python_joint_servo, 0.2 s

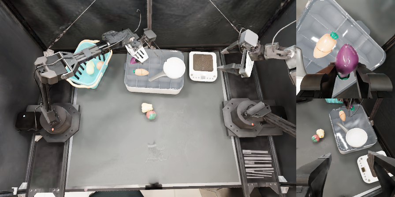R joints -61 -50 28 32 71 -42, 138 -270 371, 27 74 -62, 95 -32 3, 71. L joints 34 21 -12 1 72 -2, 285 61 147, 9 -13 -99, 80 60 0, 34. Camera -271 22 1069, 35 -1 -94, -3 -100 0
right.servo_j([-1.060, -0.877, 0.497, 0.556, 1.245, -0.730])
right.gripper.move(0.071)
left.servo_j([0.600, 0.375, -0.212, 0.025, 1.250, -0.042])
left.gripper.move(0.034)

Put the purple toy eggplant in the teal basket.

left.servo_j([0.664, 0.263, -0.119, 0.010, 1.282, 0.052])
left.gripper.move(0.032)
